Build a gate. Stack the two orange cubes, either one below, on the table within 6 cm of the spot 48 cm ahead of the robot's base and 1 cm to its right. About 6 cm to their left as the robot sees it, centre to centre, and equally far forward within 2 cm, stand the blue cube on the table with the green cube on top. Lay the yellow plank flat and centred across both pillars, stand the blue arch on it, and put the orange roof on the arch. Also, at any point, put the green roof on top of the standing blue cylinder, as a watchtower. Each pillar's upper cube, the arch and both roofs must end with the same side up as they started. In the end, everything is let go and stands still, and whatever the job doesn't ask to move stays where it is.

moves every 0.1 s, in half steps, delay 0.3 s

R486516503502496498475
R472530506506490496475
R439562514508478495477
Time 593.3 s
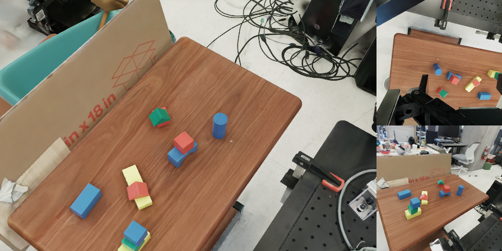C559 R554616362490598485462482409088e620525270

R413590518510470495488
R390614525510462493500
R380630530510458493500
R374636532510456495500
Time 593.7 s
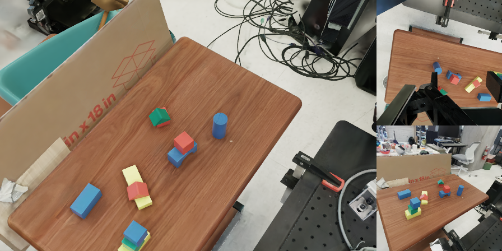C559 R548622362492599487468485406063e615524273

R369634536508456495500
R367630539508456497500
R365626543508456499500
R363628545510456499500
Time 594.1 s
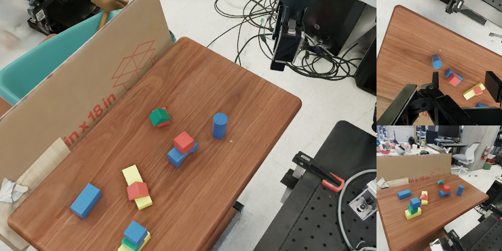C559 R529644365498600493491493401063e597527284

R363630545510456499500
R363632543508458501500
R361632543506458500500
R367630541502460502500
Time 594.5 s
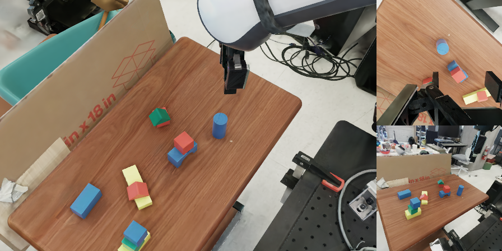C559 R513661368501600497510497401063e580533293

R371626542502460502500
R393606539500468504500
R415586537500476504500
R444550530498486504500
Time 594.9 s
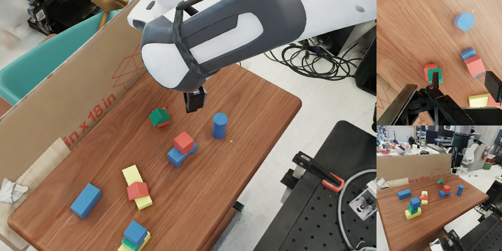C559 R495680371502600500531499405063e563545301

R464522526498492504500
R477502519498496506500
R483492513
R488492507
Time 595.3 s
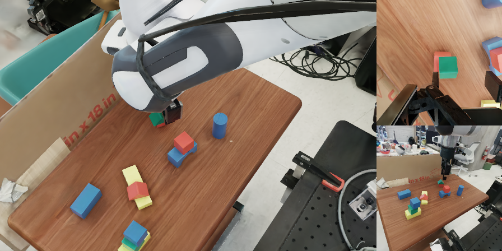C559 R486692374503600501540500408063e554556306

R490494503
R492496501
R496498500
hold
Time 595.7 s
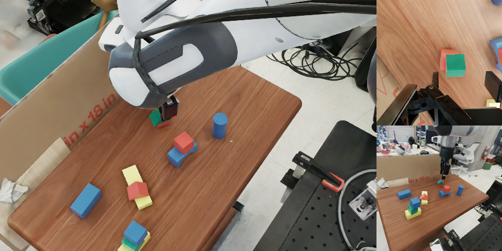C559 R485691375501600500540500409063e554557307

hold
hold
hold
hold
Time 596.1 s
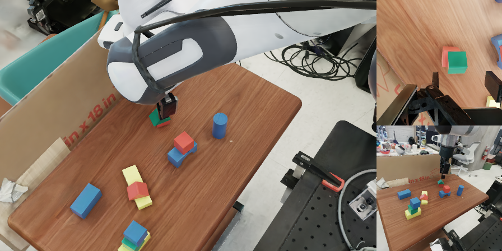C559 R484690375500600499541499409063e554557308

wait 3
R502526500
R502552500
R502564502
R498568506
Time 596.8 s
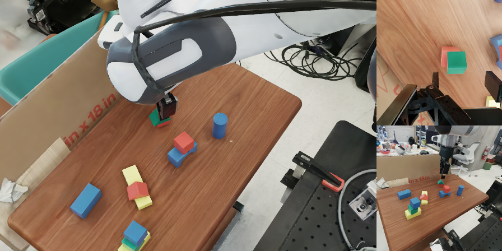C559 R485691375500600499541499409063e554558308

R493548510
R491526509
R489508509506498504500
R490498507506498504500
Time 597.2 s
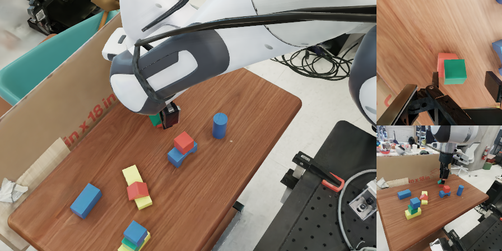C559 R486701374502600498541497409063e552562310

R492496505
R494498506
R498498504502500502460
R500500500502500500460
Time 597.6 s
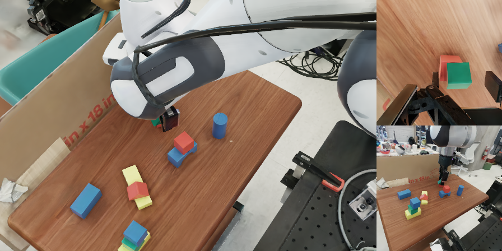C559 R485701375501600499541498409063e551563310

R502500498502500500460
R502500498500500500460
R504500496500500500460
R504502496500500500469
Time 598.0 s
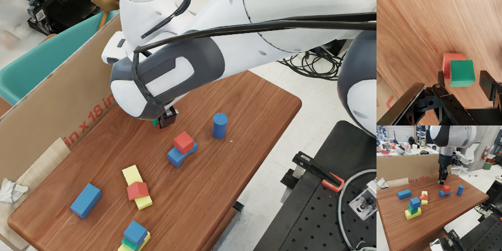C559 R484701376500600500541500409036e551563310

R504502496500500500472
R504502496500500498472
R504502496500500498472
R504500496
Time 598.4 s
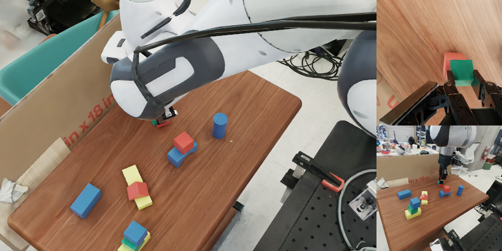C559 R484701376500600500541500409029e552562310

R504500496
R504500496
R504500496
R521468487
R536436476496500496490
R580412471
R618394472
R650400474
R666414475502498500490
R642446481
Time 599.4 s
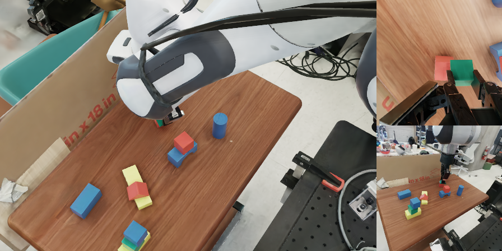C559 R491695373502600499541498409029e556556308

R611472487504498504490
R563484494
R528488502
R504486506
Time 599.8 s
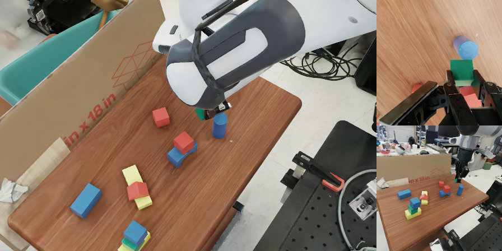C559 R513687370502600498540498409029e566544304

R495484512
R491482513
R493484512
R495488510
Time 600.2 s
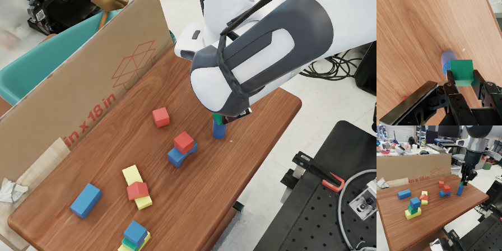C559 R518688368502600499541499409029e570541303

R499494508
R502500506
R502502504
hold
